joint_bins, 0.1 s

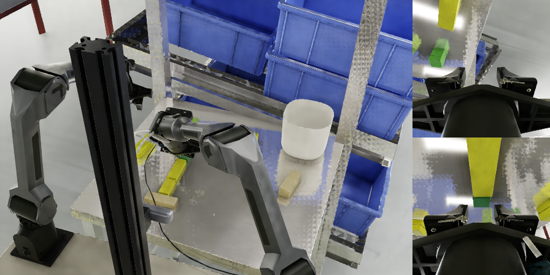R joints 55 128 -100 -45 51 80, 378 80 33, 58 2 -81, -3 100 1, 41. L joints -6 103 -80 10 48 -26, 439 280 108, 41 10 -91, -25 97 0, 54. Camera -555 -334 887, 74 27 -62, 34 -94 -1

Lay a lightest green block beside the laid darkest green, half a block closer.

125 117 135 132 129 124 128 117 139 111 133 135 116 160
